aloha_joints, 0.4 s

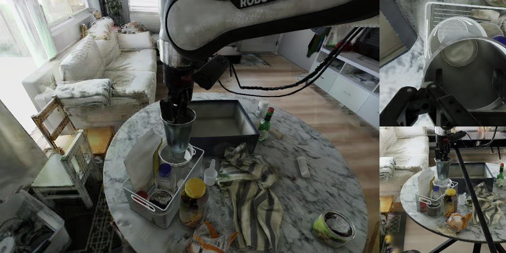R joints 3 32 15 -74 -9 108 -7, 705 170 270, 1 -1 -100, -42 91 -1, 60. Camera 370 431 585, 58 -53 -62, -65 -76 5
[0.051, 0.565, 0.261, -1.296, -0.164, 1.888, -0.126, 0.68]

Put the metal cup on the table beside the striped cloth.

[0.042, 0.552, 0.266, -1.316, -0.161, 1.894, -0.131, 0.69]
